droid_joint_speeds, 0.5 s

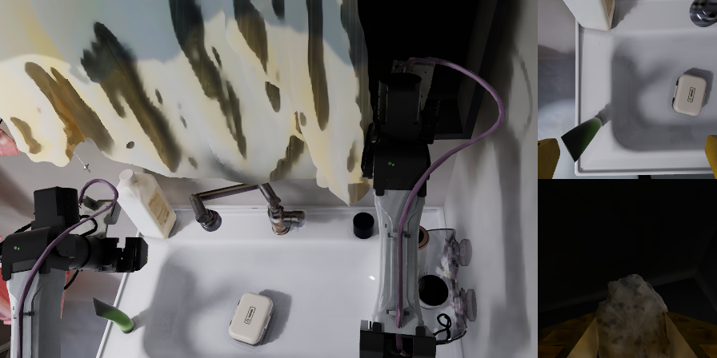R joints -2 110 137 -50 11 5, 514 -281 439, 90 -22 -37, -24 -97 -1, 39. L joints 13 77 97 -83 5 11, 275 277 294, 45 1 -89, 2 -100 0, 94. Camera -100 -189 1035, 59 19 -79, 11 -98 -16

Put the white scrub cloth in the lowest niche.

[0.00, -0.03, -0.14, 0.09, -0.01, -0.01, 0.46, 0.00, 0.00, 0.00, 0.00, 0.00, 0.00, 0.00]
